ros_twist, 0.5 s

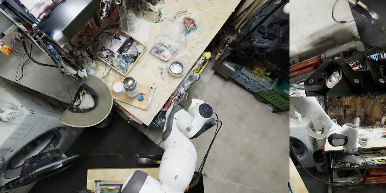R 471 -344 -50, 0 0 -100, -50 87 0, 40. Camera 369 -73 1013, 23 0 -97, -1 -100 0

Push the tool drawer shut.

twist: {linear: {x: 0.000, y: 0.000, z: 0.002}, angular: {x: 0.00, y: 0.00, z: 0.00}}
gripper: {position: 0.040}
